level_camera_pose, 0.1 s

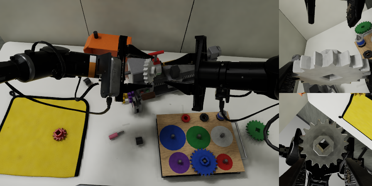R 75 417 301, -81 45 37, -1 62 -79, 38. L 22 445 326, 97 25 6, -7 48 -87, 67. Camera 708, 0 86 51, 100 0 0
R519604325419545537499562421038 L506611332597525506493548413067

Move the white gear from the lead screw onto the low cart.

R515607328420547537496557418038 L506611332597525506494548413026
